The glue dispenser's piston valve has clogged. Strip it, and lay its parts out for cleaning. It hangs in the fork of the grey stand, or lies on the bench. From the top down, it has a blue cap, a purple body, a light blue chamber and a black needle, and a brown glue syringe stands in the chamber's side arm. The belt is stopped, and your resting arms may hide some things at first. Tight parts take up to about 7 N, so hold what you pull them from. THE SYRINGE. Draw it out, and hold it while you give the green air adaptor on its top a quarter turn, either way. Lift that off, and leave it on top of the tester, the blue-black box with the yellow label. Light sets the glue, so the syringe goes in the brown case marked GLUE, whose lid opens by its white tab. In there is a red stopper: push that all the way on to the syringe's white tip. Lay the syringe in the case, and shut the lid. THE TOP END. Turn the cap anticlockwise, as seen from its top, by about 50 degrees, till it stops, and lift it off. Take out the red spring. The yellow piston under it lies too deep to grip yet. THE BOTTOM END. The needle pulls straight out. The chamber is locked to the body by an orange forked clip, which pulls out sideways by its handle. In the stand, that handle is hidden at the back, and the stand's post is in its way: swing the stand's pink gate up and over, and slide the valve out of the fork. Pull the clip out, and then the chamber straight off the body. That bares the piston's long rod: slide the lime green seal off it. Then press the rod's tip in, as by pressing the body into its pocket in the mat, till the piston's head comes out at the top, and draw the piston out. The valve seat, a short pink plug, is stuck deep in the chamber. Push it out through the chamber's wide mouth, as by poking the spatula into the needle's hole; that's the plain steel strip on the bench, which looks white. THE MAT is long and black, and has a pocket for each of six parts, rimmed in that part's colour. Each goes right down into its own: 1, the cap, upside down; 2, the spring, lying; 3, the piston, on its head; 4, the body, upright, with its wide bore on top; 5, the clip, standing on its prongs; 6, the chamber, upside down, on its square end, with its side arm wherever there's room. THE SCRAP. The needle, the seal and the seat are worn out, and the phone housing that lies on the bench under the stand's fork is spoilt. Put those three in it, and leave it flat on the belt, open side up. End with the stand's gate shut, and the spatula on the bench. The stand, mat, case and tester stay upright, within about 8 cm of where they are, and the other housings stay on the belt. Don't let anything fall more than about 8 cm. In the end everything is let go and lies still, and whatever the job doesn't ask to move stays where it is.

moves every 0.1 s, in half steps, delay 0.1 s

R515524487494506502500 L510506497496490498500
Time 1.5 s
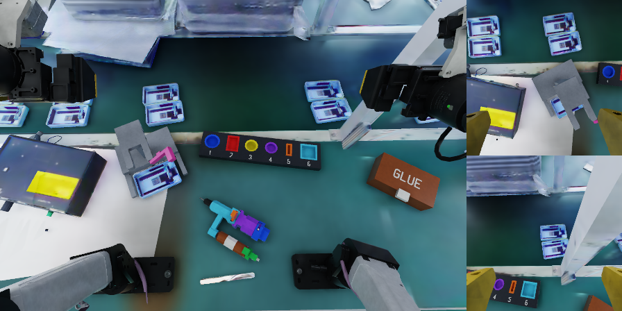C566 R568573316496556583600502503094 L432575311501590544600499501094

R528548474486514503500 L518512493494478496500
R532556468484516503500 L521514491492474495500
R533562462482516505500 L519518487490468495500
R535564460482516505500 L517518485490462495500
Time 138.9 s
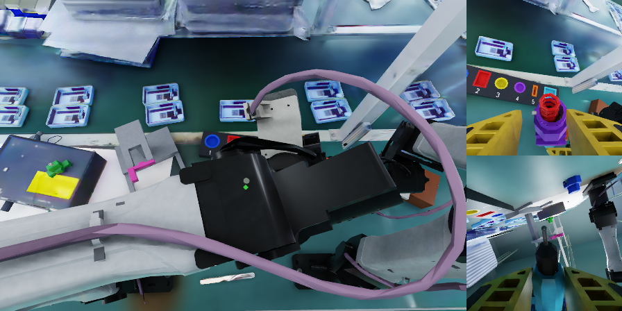C566 R537617286405532505485471406026 L524586294525559576592461500038

L500490500
hold
hold
hold
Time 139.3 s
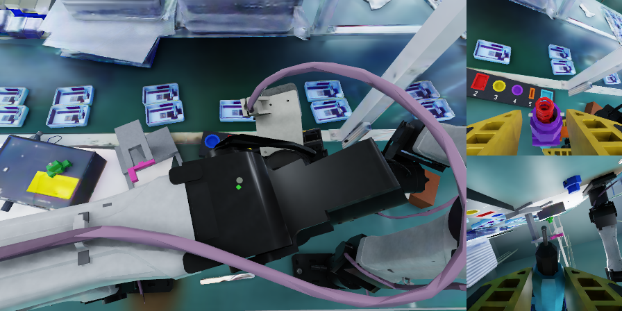C566 R537617286405532505485471406026 L524584294526558577591460500038

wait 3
L503512508
L505518514
L507524518500502502500
L509530519
L509536519
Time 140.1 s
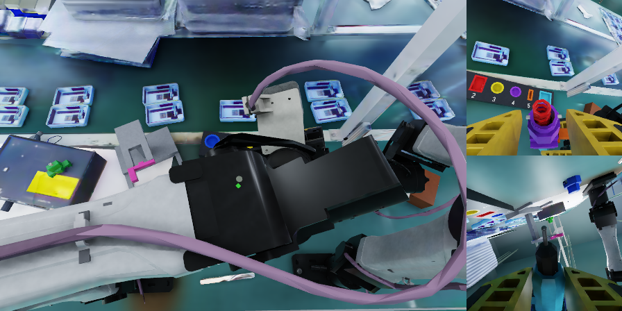C566 R537617286405532505485471406026 L525584296527557578591459498038

L511538517
L513542515496504504500
L515544515496504504500
L515542511494504504500
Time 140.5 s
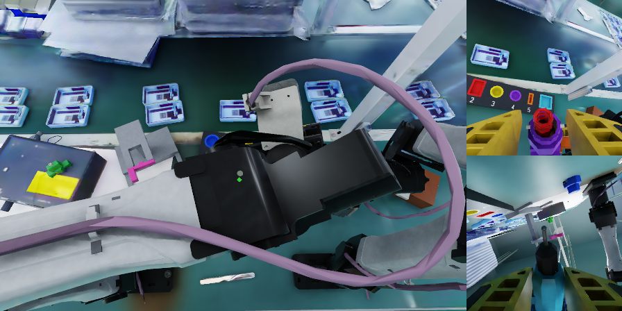C566 R537617286405532505485471406026 L525585298526556579591460498038

L513536509494504504500
L510534505494502502500
L508530503494502502500
L506530502494502502500
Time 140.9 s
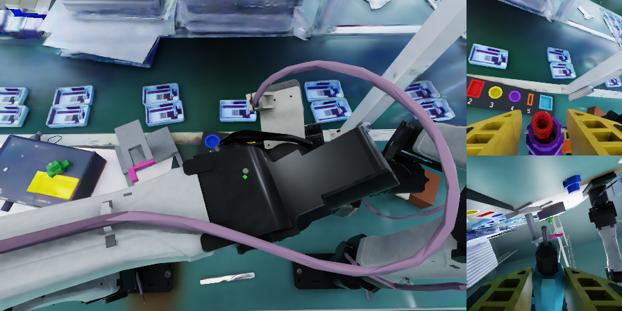C566 R537617286405532505485471406026 L526586298526556579592460498038

L506530502494502504500
L506530502494502504500
L504526502496502502500
L502518500
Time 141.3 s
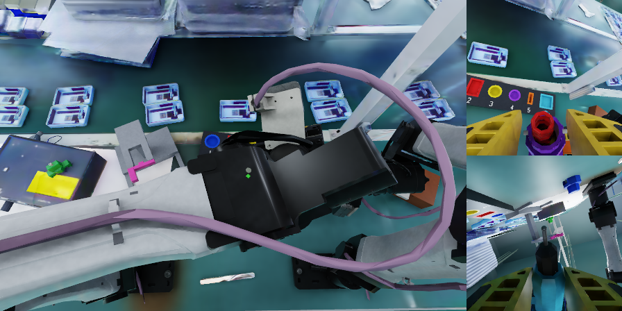C566 R537617286405532505485471406026 L527589299526557578592461498038

L502508500
hold
hold
hold
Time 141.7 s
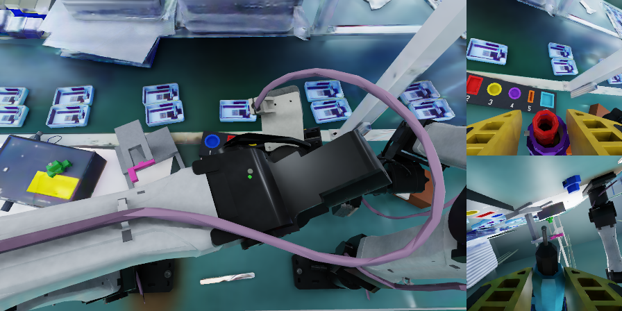C566 R537617286405532505485470406026 L527590299527558577592460498038

hold
hold
L498498500500500502461
L498498500500500502461
L498498500500500502470
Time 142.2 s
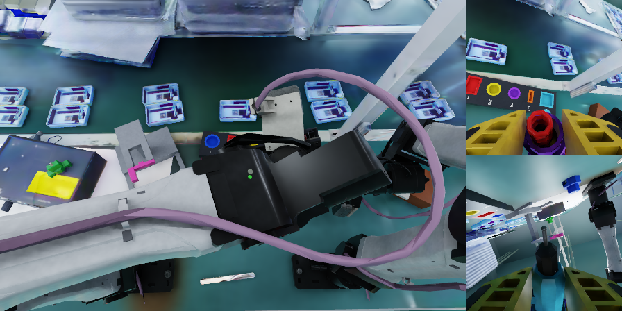C566 R537617286405532505485470406026 L527590299527558577592460498030

L498498500500500502470
L498498500500500502470
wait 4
L498498500500500502514
L498500500500500502508
L498500500500500500507
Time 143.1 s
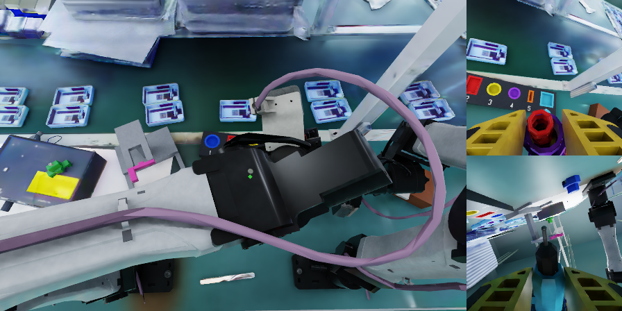C566 R537617286405532505485470406026 L526591299526559577592462498040

L502496502
L504496502
L502496502
L502496502
L499484490
L495472480
L490462473
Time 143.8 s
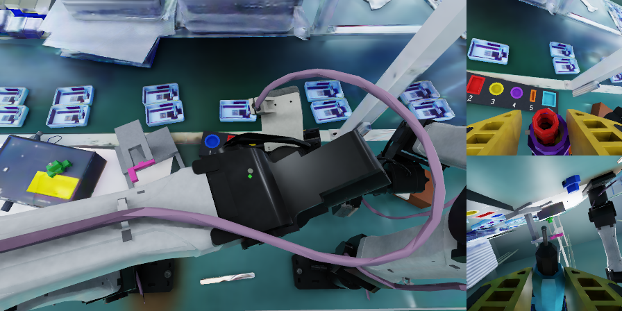C566 R537617286405532505485470406026 L526591299526559576593462498038

L484452469
L482460477
L483468487
L486480495502496496500
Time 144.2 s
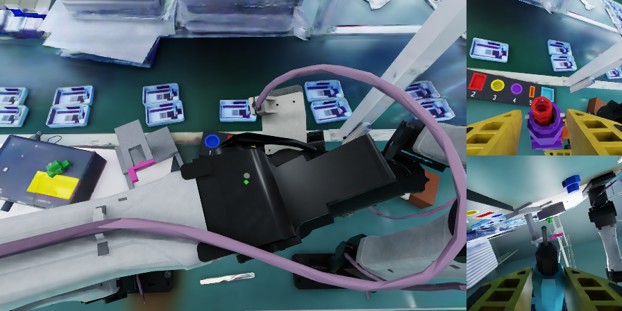C566 R537617286405532505485470406026 L526587295527560576593462496038

L490484495
L494484498502496496500
L494482498502496494500
L496482498504498494500
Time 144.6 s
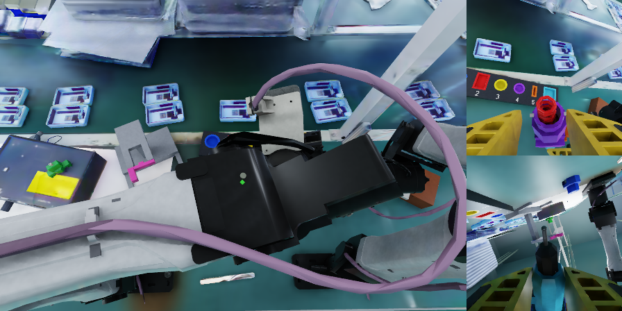C566 R537617286405532505485470406026 L525586295526560576593463497038

L496488498
L498492498
hold
L502506500
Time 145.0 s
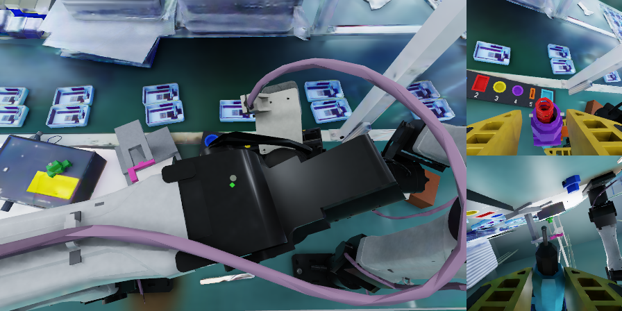C566 R537617286405532505485470406026 L524584294527558577592461497038

L502506500
L502506500
L502506500
L502506500
L502506500
L500508500
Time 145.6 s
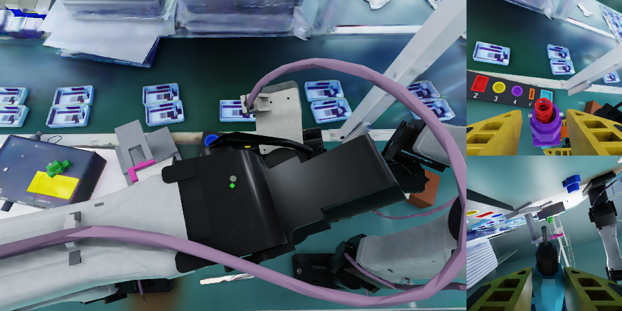C566 R537617286405532505485470406026 L524583295527558577592460497038

L500508500
L500508500
L500504500
hold
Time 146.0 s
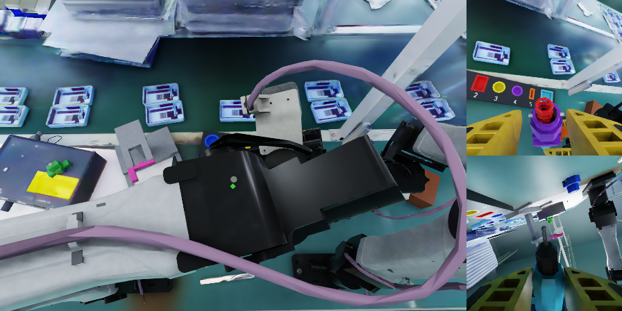C566 R537617286405532505485470406026 L524584295527558577592460497038

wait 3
L503512510498498502500
L505518516
L507522520
L507522520
L509518517
L513516513
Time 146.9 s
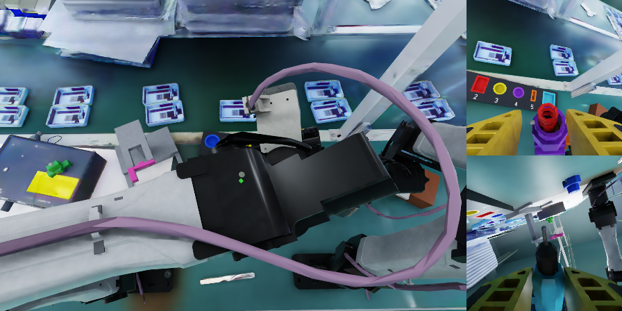C566 R537617286405532505485470406026 L524587297525558578592461499038

L513518513
L511518513
L511516511
L510510507
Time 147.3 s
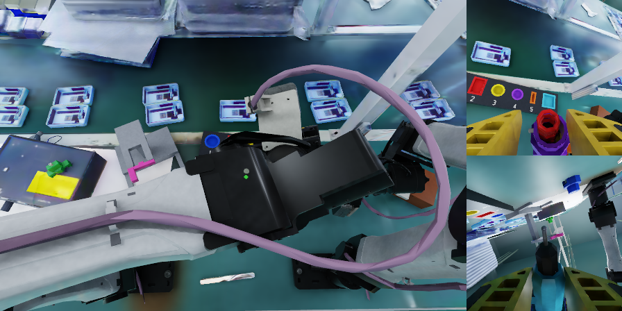C566 R537617286405532505485470406026 L525589299525558578592461499038

L508508505
L506506502
L504506502
L504506502
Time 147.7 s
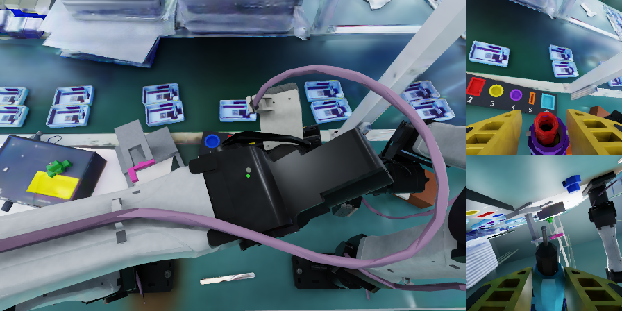C566 R537617286405532505485470406026 L526589299526557578592461499038

L504506502
L504506502
L504504500
hold
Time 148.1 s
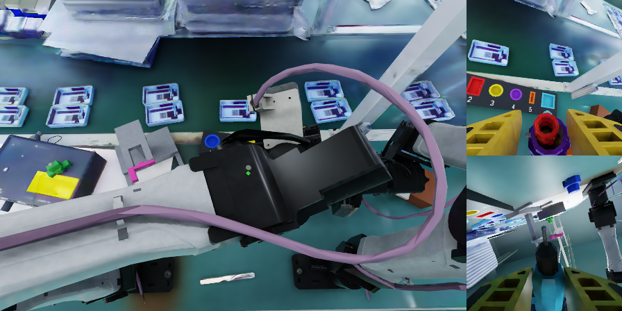C566 R537617286405532505485470406026 L526590299526558577592461498038

hold
hold
hold
L500498500500498500461
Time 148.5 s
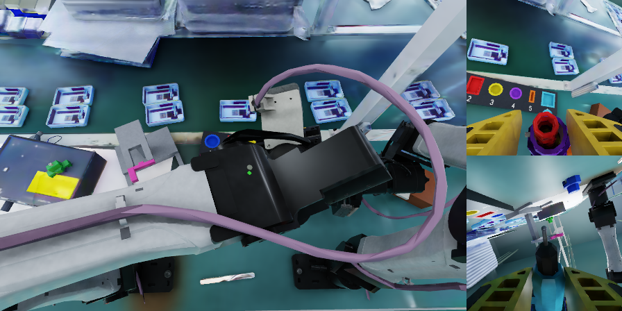C566 R537617286405532505485470406026 L527590299527559576592461498038

L500498500500498500461
L500498500500498500482
L500498500500498500482
L498496500500500500482
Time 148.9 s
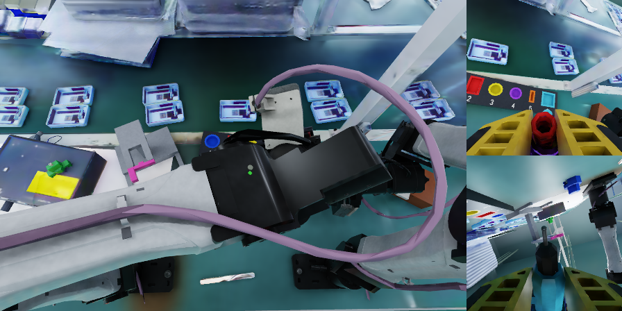C566 R537617286406532505485471406026 L527590299526559576592461498019

hold
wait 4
L491478507
L483458515
L481456517498500500490
